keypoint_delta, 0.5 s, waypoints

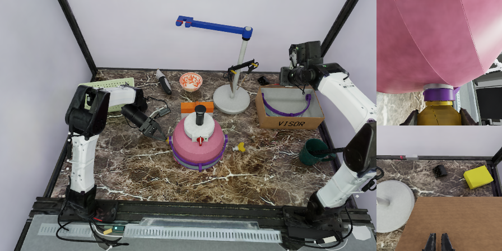R 386 630 658, 3 72 70, 100 0 -5, 5. L -95 767 460, 78 32 -54, 1 -87 -49, 41. Camera 863, 0 83 56, 100 0 0

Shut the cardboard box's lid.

R506518473500530461491530462 L500500500500509505500491495
